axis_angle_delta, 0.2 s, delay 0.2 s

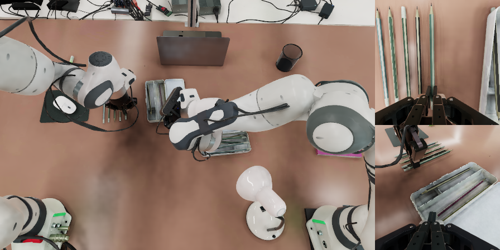R 420 114 31, 29 61 -74, 90 -43 1, 1. L 442 288 22, -1 1 -100, 14 -99 -1, 6. Camera -23 14 965, 39 0 -92, 3 -100 1

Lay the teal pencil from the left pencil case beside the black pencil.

right position: -0.3 -0.3 0.1; rotation: -0.71 0.51 0.49 0.6; gripper: 0.0
left position: -0.2 0.1 -0.4; rotation: -0.11 -0.56 -0.82 0.5; gripper: 0.0
